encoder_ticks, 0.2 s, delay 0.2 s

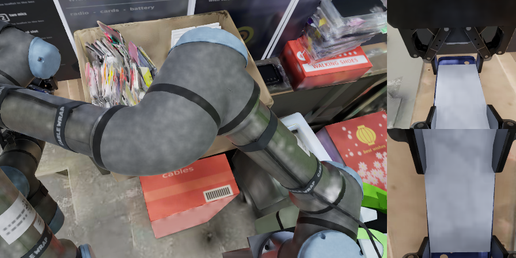R joints -34 -145 -55 -68 87 -128, 585 295 8, 6 0 -100, -5 100 0, 72. L joints -68 -132 -153 68 75 12, 494 288 24, 81 5 -59, 5 -100 -1, 62. Camera 74 -1 751, 40 -18 -90, -20 -97 10
1658,395,1424,1275,3038,596,72,1278,543,310,2818,2900,2180,62

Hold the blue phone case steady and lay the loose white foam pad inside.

1658,395,1424,1275,3038,596,32,1270,550,327,2795,2907,2174,22
